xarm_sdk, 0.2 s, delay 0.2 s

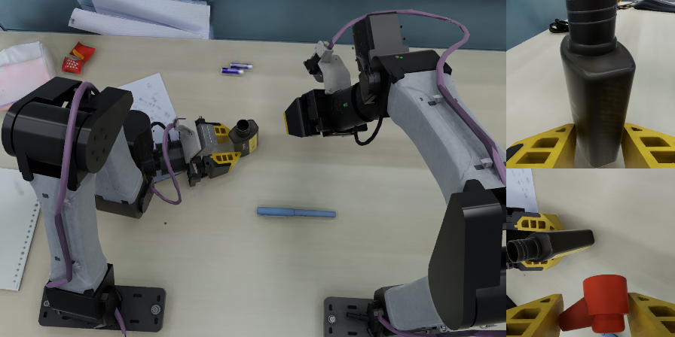R 301 -81 114, 6 57 -82, 30 -79 -54, 43. L 287 37 32, 30 -94 -18, -95 -31 1, 30. Camera 14 -15 796, 29 2 -96, 5 -100 0
right.set_servo_cartesian([300.9, -80.8, 113.7, -146.8, -12.3, 12.6])
right.set_gripper_position(389)
left.set_servo_cartesian([286.6, 37.1, 31.6, 177.4, -79.4, -69.5])
left.set_gripper_position(275)

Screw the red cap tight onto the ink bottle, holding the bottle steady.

right.set_servo_cartesian([306.6, -61.7, 134.8, -150.7, 1.7, -3.6])
right.set_gripper_position(294)
left.set_gripper_position(206)
